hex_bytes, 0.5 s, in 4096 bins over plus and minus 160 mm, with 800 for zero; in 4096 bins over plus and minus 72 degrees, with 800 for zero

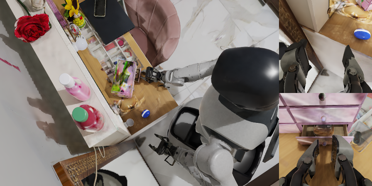R 11 1481 432, -92 36 15, 17 0 99, 21. L 76 1396 17, -83 34 45, 48 0 88, 57. Camera 1508, 0 98 21, 100 0 0

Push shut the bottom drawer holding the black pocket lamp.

8547FD8C4800800800D5F80080080080080080083C
